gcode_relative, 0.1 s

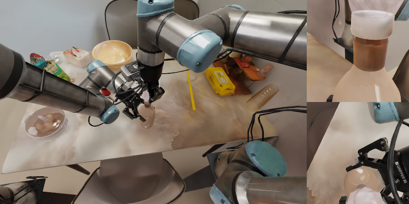R 274 -81 238, 0 0 -100, 90 44 1, 47. L 267 -90 105, -58 -68 -45, -77 64 1, 72. Camera -50 -18 661, 56 -15 -81, -16 -98 8

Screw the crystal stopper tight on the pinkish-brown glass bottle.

T1 G91 G1 X-0.6 Y-0.3 Z-0.1 A0.0 B-0.1 C-5.8 S7.1
T2 G91 G1 X0.0 Y0.0 Z0.0 A0.0 B0.0 C0.0 S32.9
